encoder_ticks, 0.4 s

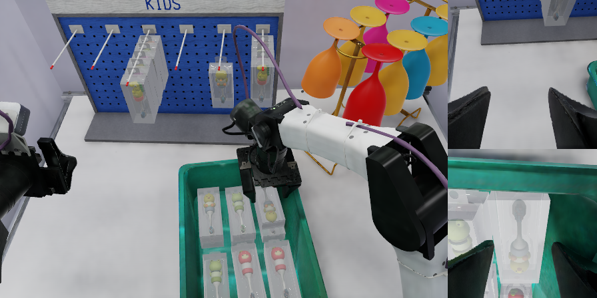R joints 36 117 93 -55 6 27, 326 -65 71, 23 2 -97, 16 -99 2, 62. L joints 19 39 44 -21 24 6, 267 327 275, 96 -10 -25, -11 -99 1, 66. Camera -122 -4 751, 65 5 -76, 2 -100 -4
2462,3384,3107,1421,2122,2355,62,2268,2487,2551,1805,2318,2117,66

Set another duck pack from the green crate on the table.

2463,3388,3075,1455,2113,2355,63,2268,2487,2551,1805,2318,2117,66
